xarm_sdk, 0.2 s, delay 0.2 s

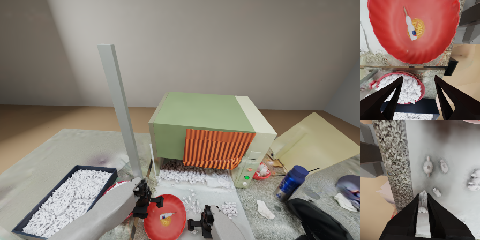R 419 -91 38, -2 2 -100, 100 1 -2, 19. L 471 242 152, 0 0 -100, -100 0 0, 70. Base. Camera 152 60 912, 85 1 -53, 2 -100 2
right.set_servo_cartesian([419.4, -91.2, 37.5, -179.1, -0.9, 90.6])
right.set_gripper_position(177)
left.set_servo_cartesian([470.6, 241.5, 152.2, -180.0, 0.3, -90.1])
left.set_gripper_position(662)
base.move(0.0, 0.0, 0.0)

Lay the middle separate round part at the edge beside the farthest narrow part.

right.set_servo_cartesian([419.5, -97.6, 23.3, -179.2, -0.1, 90.3])
right.set_gripper_position(64)
left.set_servo_cartesian([470.7, 241.6, 152.2, -179.9, 0.3, -90.1])
left.set_gripper_position(663)
base.move(0.0, -0.1, 0.0)
